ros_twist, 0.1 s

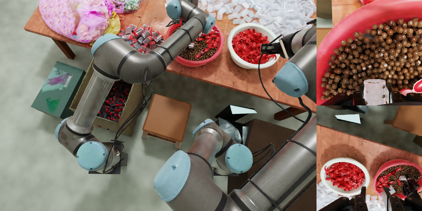R 380 -368 425, 48 0 -88, 0 100 0, 32. L 654 -133 87, -29 -9 -95, 94 -24 -26, 37. Camera -27 38 999, 31 0 -95, 2 -100 1

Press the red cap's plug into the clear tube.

right_twist: {linear: {x: 0.187, y: 0.094, z: -0.121}, angular: {x: -0.12, y: 0.34, z: 0.15}}
right_gripper: {position: 0.032}
left_twist: {linear: {x: -0.010, y: 0.012, z: 0.070}, angular: {x: 0.00, y: -0.52, z: -0.85}}
left_gripper: {position: 0.000}
